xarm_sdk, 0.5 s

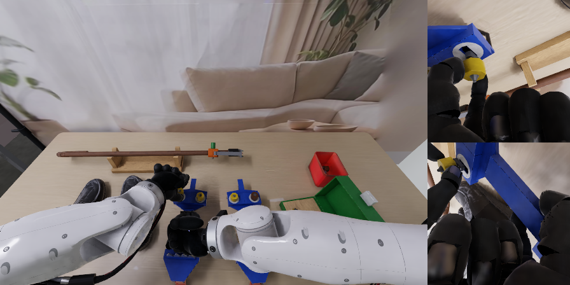R 333 79 76, 21 12 -97, -15 -98 -15, 26, tips -11 -130 202, 8 -165 202, -4 -124 119, -5 -129 104, 21 -117 96. L 449 95 101, 3 -42 -91, 100 6 0, 19, tips -13 143 202, 7 163 189, -4 128 108, 4 136 94, 15 128 80. Camera 161 -10 622, 70 1 -72, 0 -100 -1
right.set_servo_cartesian([332.9, 78.6, 75.7, -171.4, -10.6, -10.2])
right.set_gripper_position(252)
right.move_thumb(-11.0, -130.2, 201.8)
right.move_index(8.2, -164.6, 201.6)
right.move_middle(-3.9, -123.5, 119.5)
right.move_ring(-4.8, -129.0, 103.9)
right.move_little(20.6, -117.4, 96.4)
left.set_servo_cartesian([449.2, 94.7, 101.3, 179.8, 25.1, 93.6])
left.set_gripper_position(169)
left.move_thumb(-12.6, 143.4, 201.8)
left.move_index(6.7, 163.4, 189.3)
left.move_middle(-3.9, 127.5, 107.7)
left.move_ring(4.4, 136.1, 94.1)
left.move_little(14.7, 128.0, 80.0)

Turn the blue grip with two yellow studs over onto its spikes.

right.set_gripper_position(0)
right.move_thumb(-11.1, -130.2, 201.8)
right.move_index(8.2, -164.7, 201.6)
right.move_middle(-3.8, -123.5, 119.6)
right.move_ring(-4.7, -128.9, 104.0)
left.set_servo_cartesian([441.6, 92.6, 100.6, 181.7, 27.6, 92.5])
left.set_gripper_position(0)
left.move_thumb(-13.3, 143.0, 201.9)
left.move_index(6.4, 163.8, 189.6)
left.move_little(14.8, 128.0, 80.1)
